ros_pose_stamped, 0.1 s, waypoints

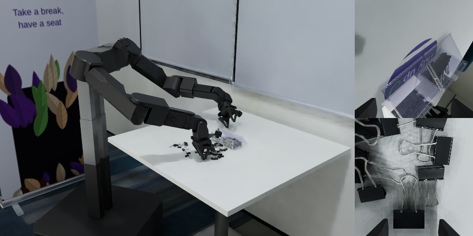R 551 -110 23, 11 9 -99, 65 -76 0, 39. L 598 263 58, 40 -72 -56, 62 -24 75, 60. Camera 987 -1670 802, -32 88 -34, 94 34 0
right_pose: {position: {x: 0.5506, y: -0.1101, z: 0.0228}, orientation: {x: -0.937, y: -0.343, z: -0.067, w: 0.025}}
right_gripper: {position: 0.0393}
left_pose: {position: {x: 0.5983, y: 0.2634, z: 0.0579}, orientation: {x: 0.787, y: 0.401, z: 0.017, w: 0.468}}
left_gripper: {position: 0.0601}

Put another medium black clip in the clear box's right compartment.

right_pose: {position: {x: 0.5507, y: -0.1097, z: 0.0128}, orientation: {x: -0.937, y: -0.344, z: -0.064, w: 0.022}}
right_gripper: {position: 0.0401}
left_pose: {position: {x: 0.5984, y: 0.2639, z: 0.0579}, orientation: {x: 0.787, y: 0.402, z: 0.017, w: 0.469}}
left_gripper: {position: 0.0605}
